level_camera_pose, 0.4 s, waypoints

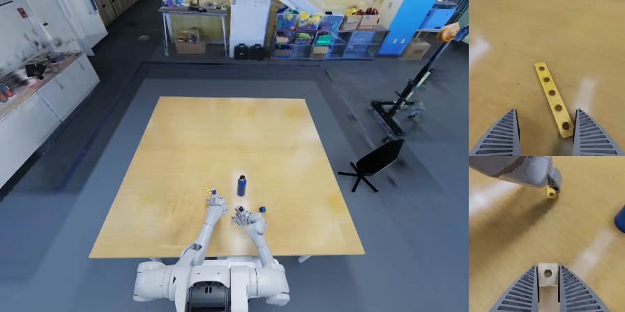R 33 1350 556, -39 82 41, 72 0 69, 31. L -141 1376 715, -26 78 57, 91 0 42, 86. Camera 1401, 2 77 64, 100 -2 0
R508838389461582541572500569031 L465844429474578557591500542086

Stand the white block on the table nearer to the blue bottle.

R509842402461582542572499569018 L465845429474578557591500542086
